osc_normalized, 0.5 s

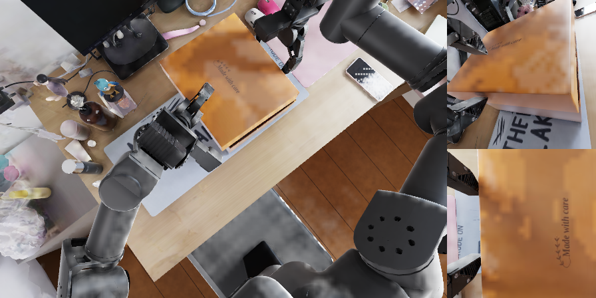R 440 -421 167, -3 30 -95, 100 -5 -5, 101. L 459 -183 224, 39 -55 -74, 8 82 -57, 79. Camera 242 -98 898, 10 -8 -99, -62 -79 0

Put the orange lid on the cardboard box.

[0.002, -0.121, -0.003, 0.003, 0.008, 0.001, -0.85, 0.003, -0.126, 0.006, 0.005, 0.005, 0.008, -0.39]
